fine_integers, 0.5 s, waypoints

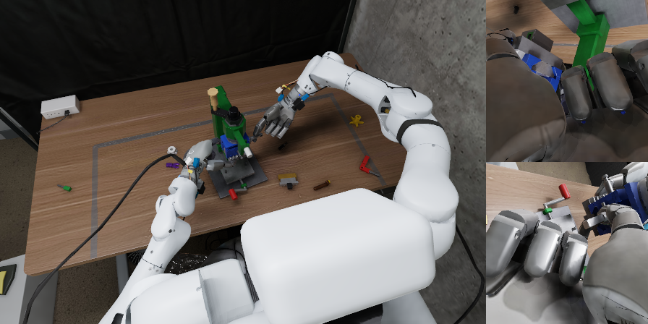R 497 -83 193, -69 72 -5, -9 -1 100, 25, tips -62 -145 232, -58 -179 232, -30 -144 134, -9 -147 131, 10 -154 122. L 473 18 153, 10 -65 -76, 98 18 -3, 56, tips -67 136 225, -68 208 227, -30 153 127, -9 155 124, 10 161 115. Camera -82 119 993, 52 -14 -84, -27 -96 0
49690,-8336,19312,8116,-18230,-17781,2488,-6168,-14546,23162,-5784,-17857,23204,-2984,-14433,13403,-907,-14698,13054,1015,-15353,12232,47296,1836,15322,16171,19568,-6340,5624,-6692,13601,22545,-6835,20780,22666,-2993,15326,12725,-906,15495,12378,1018,16095,11539

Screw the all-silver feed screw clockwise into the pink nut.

49867,-8487,19291,13694,-20482,-17737,2714,-6154,-14573,23154,-5773,-17828,23195,-2985,-14434,13403,-907,-14698,13053,1014,-15354,12232,47285,1822,15321,16161,19582,-6339,1299,-6699,13576,22546,-6850,20814,22663,-2993,15326,12725,-910,15502,12369,1018,16096,11539
